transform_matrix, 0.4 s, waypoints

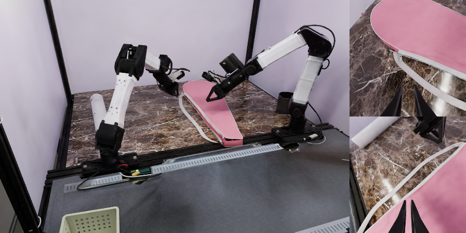R 230 -77 111, 34 63 -70, 75 -63 -20, 7. L 450 22 55, 29 -55 -78, -89 -45 -2, 23. Camera -764 375 618, 84 -24 -49, -28 -96 0
right matrix: 0.567 0.750 0.341 0.230 0.456 -0.630 0.629 -0.077 0.686 -0.201 -0.699 0.111; gripper: 0.007
left matrix: 0.337 -0.894 0.294 0.450 -0.707 -0.447 -0.549 0.022 0.622 -0.023 -0.783 0.055; gripper: 0.023

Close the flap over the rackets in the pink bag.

right matrix: 0.419 0.833 0.362 0.222 0.481 -0.541 0.689 -0.081 0.770 -0.115 -0.628 0.106
left matrix: 0.400 -0.845 0.355 0.475 -0.629 -0.535 -0.564 0.003 0.667 0.002 -0.745 0.057; gripper: 0.025
